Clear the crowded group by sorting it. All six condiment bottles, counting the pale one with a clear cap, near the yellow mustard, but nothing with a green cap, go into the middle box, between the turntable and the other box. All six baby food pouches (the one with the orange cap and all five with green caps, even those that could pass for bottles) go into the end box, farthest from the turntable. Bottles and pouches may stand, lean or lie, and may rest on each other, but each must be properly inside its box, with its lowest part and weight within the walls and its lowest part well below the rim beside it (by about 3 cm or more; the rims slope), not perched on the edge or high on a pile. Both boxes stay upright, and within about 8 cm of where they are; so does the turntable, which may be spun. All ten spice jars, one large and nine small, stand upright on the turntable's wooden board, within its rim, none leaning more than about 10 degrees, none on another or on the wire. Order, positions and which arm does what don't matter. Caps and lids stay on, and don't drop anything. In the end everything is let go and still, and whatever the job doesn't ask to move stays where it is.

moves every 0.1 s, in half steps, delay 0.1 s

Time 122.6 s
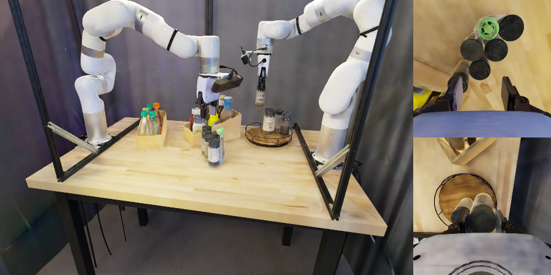C523 R571562560500600500483500401043e640480479 L505578492500600500562500579053e403490518

L553528445
L530528469
L511516488
L501504494
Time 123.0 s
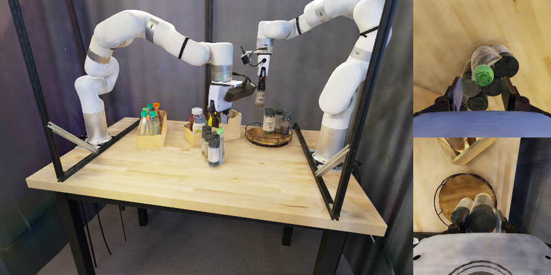C523 R571562560500600500483500401043e640480479 L515584482500600500564500577053e414498513

L500498496
L500498496
hold
hold
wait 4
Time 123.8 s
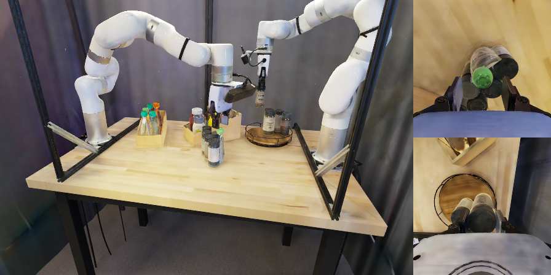C523 R571562560500600500483500401043e640480479 L515584482500600500564500577053e414499512

hold
R503520498499502498490 L500504500
R506538494 L499510503
R509570492 L499518503
R507592493 L499522503
R509604492 L499522503
